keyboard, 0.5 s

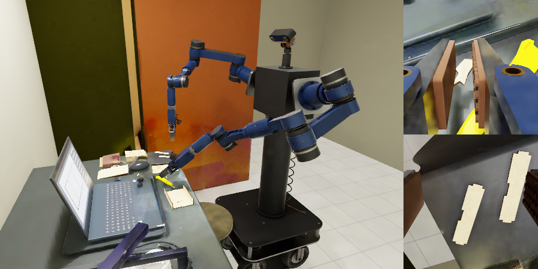R -169 538 1423, 0 100 -1, 0 -1 -100, 59. L -178 580 1064, -75 66 6, 8 -1 100, 10. Camera 641, 0 34 94, 100 0 0

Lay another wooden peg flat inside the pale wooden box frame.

L> d58 f11 s75 q12 j1 x3
